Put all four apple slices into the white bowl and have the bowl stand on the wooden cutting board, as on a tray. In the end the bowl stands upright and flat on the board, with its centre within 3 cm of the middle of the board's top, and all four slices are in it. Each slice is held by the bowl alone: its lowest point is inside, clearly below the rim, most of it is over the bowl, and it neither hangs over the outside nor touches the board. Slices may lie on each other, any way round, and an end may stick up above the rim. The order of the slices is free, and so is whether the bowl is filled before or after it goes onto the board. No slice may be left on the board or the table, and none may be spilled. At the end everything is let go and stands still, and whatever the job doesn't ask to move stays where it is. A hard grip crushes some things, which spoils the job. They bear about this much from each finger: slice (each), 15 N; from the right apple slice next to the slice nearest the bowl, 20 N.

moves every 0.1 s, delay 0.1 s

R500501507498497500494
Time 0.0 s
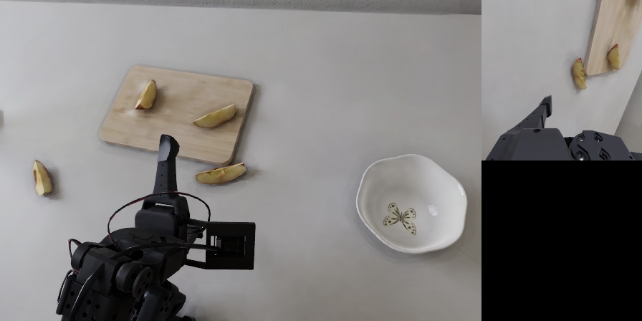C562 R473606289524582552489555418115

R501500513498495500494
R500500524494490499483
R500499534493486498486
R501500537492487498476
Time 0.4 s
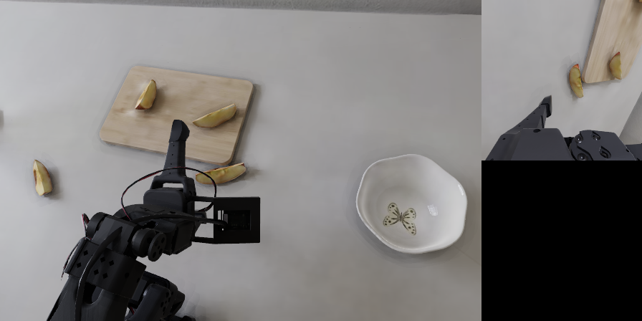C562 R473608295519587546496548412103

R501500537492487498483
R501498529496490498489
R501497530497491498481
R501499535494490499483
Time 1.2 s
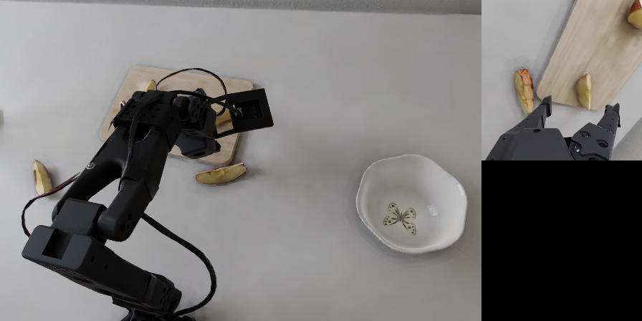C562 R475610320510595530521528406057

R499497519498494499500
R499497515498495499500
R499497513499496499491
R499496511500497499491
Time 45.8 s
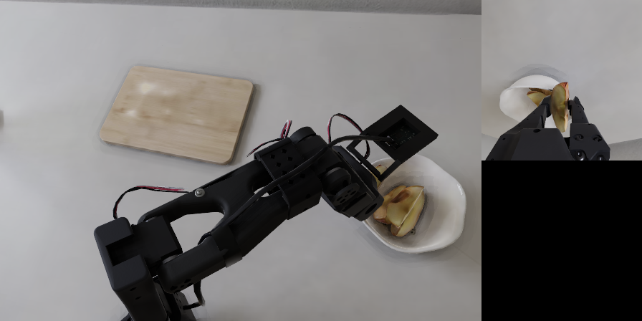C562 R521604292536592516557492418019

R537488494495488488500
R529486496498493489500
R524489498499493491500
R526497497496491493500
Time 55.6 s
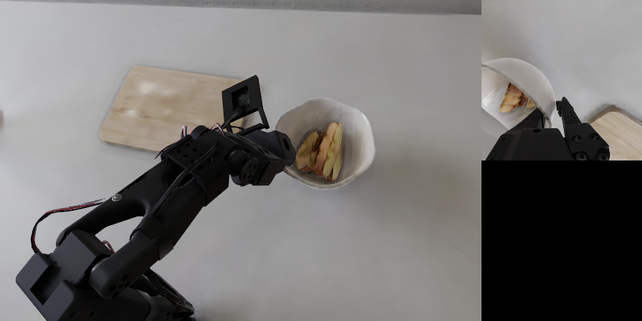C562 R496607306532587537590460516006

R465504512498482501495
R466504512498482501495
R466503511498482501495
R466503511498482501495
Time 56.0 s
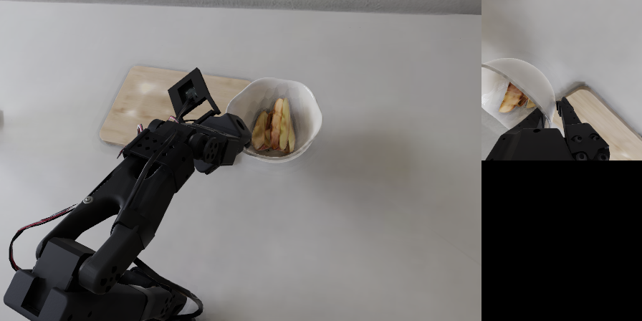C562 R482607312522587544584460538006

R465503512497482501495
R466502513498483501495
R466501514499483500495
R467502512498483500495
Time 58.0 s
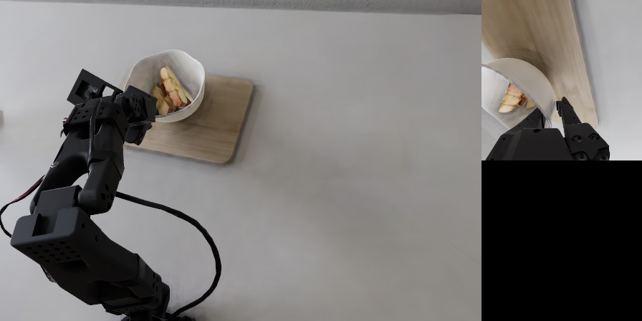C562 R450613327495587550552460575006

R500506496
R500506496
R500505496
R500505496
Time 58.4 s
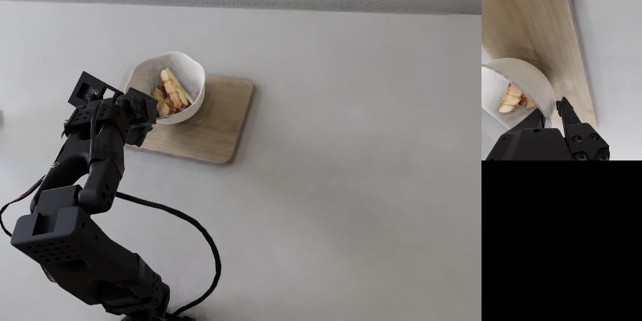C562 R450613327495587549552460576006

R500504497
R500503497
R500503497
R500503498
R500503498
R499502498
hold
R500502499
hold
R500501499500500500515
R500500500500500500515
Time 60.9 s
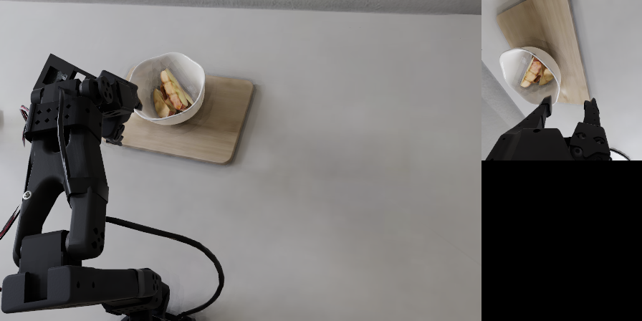C562 R450596319495587549550460577041

R500495500
hold
hold
hold
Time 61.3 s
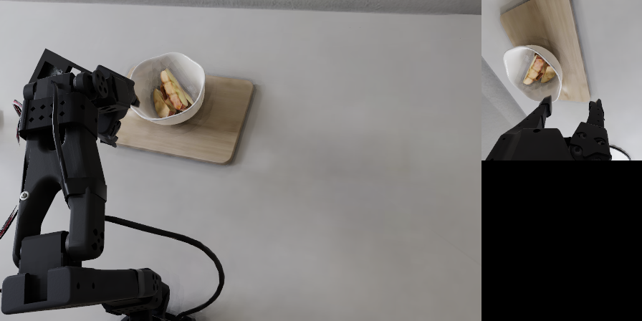C562 R450595319495587549550460577044

hold
hold
hold
hold
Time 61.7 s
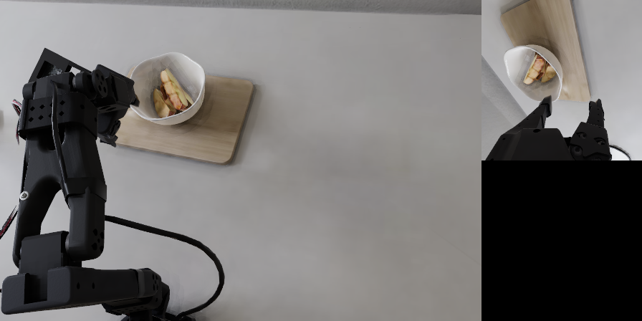C562 R450594319495587549550460577044

hold
hold
hold
hold
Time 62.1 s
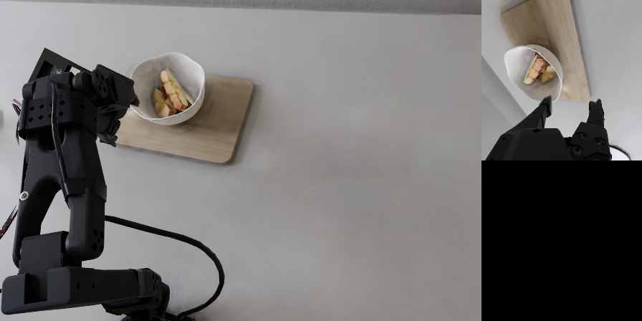C562 R450594319495587549550460577044

hold
hold
hold
hold
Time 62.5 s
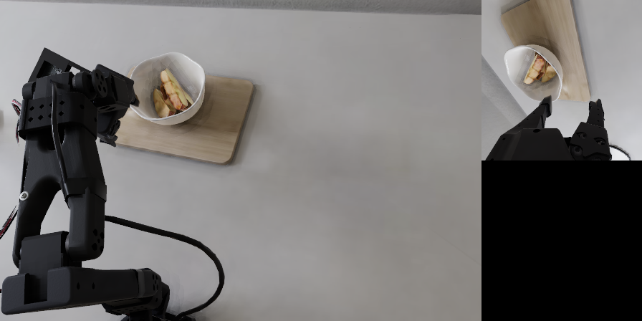C562 R450594319495587549550460576044

done
